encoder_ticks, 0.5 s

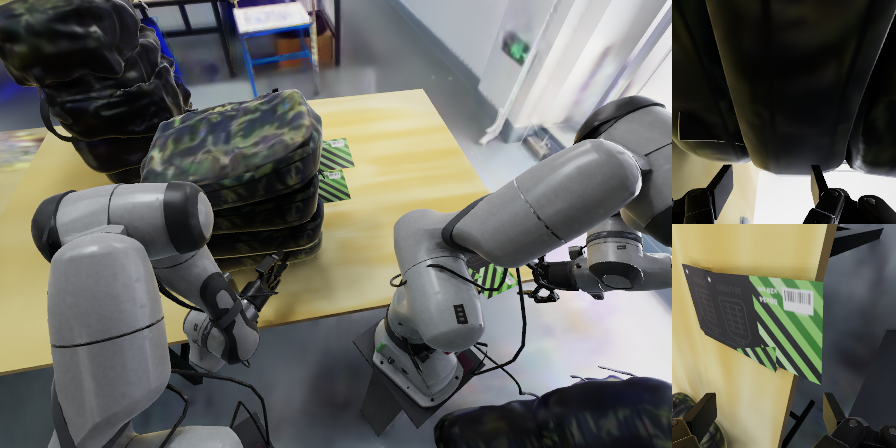R joints -118 37 7 -123 31 125 -39, -45 -670 107, 61 24 -75, -79 23 -57, 88. L joints -26 51 1 -140 -141 82 95, 394 -127 147, 45 -90 0, 1 0 100, 67. Camera -136 54 1000, 50 -36 -79, -58 -81 0
700,2468,2132,649,2398,3470,1604,88,1754,2625,2062,457,444,2975,3126,67

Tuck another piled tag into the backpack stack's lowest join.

458,2654,2180,750,2548,3360,1280,88,1754,2625,2062,457,444,2975,3126,66
